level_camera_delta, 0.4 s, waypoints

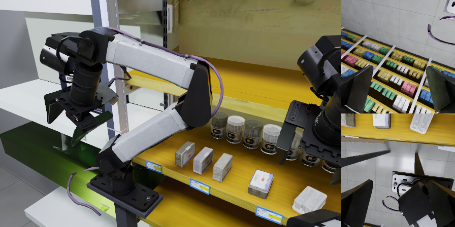R 260 296 391, 15 81 57, 87 16 -46, 87. L -270 311 566, -38 89 24, 75 45 -49, 87. Camera 499, 0 43 90, 100 0 0

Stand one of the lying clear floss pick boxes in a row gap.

R442519539521492493500 L564476547522521489500
